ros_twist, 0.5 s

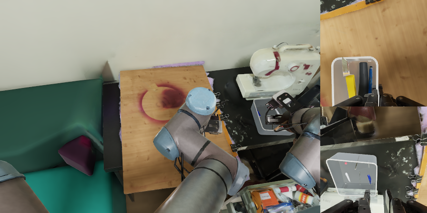R 494 -471 175, 55 -19 -82, 17 98 -11, 29. L 500 -162 75, 10 -3 -100, -96 28 -10, 4. Camera 189 5 785, 57 -10 -82, -17 -99 1

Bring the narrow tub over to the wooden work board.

right_twist: {linear: {x: 0.000, y: 0.000, z: 0.000}, angular: {x: 0.00, y: 0.00, z: 0.00}}
right_gripper: {position: 0.030}
left_twist: {linear: {x: -0.002, y: 0.000, z: 0.002}, angular: {x: 0.00, y: 0.00, z: 0.00}}
left_gripper: {position: 0.021}
